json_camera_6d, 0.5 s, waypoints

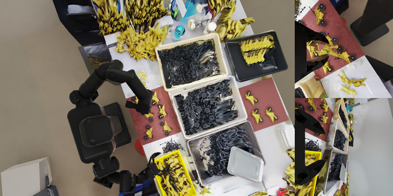R 132 410 1285, 79 -53 31, 58 81 -8, 94. L -15 72 1432, 6 2 100, 25 -97 0, 50. Camera 1511, 0 -9 -100
{"right": {"position": [0.132, 0.410, 1.285], "rotation": [0.213, -0.238, -0.948, 0.576, 0.814, -0.075], "gripper": 0.094}, "left": {"position": [-0.015, 0.072, 1.432], "rotation": [-0.967, -0.247, 0.067, 0.247, -0.969, 0.003], "gripper": 0.050}}

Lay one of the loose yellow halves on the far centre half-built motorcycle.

{"right": {"position": [0.132, 0.410, 1.285], "rotation": [0.213, -0.238, -0.948, 0.576, 0.814, -0.075], "gripper": 0.094}, "left": {"position": [-0.001, 0.128, 1.433], "rotation": [-0.880, -0.473, 0.056, 0.473, -0.881, -0.009], "gripper": 0.038}}
